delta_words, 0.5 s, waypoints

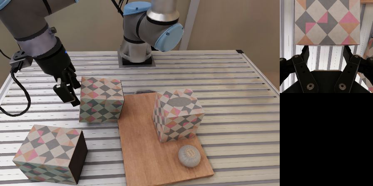R -167 413 403, 25 97 5, 20 0 -98, 71. Camera 512, 4 70 71, 100 -6 0

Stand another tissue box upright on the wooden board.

R right 69 up 49 away 13 tipaway 0 close 1
